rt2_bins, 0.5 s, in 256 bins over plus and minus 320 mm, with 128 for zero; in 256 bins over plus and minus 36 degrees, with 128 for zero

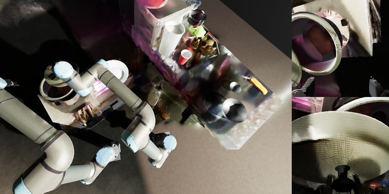R 570 441 491, 49 51 -71, -72 69 0, 35. L 467 665 518, 43 -19 -88, -24 92 -31, 87. Camera 75 16 1185, 32 -14 -94, -17 -98 9

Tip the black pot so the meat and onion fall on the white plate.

0 147 46 159 127 128 89 255 128 128 128 128 128 128 2
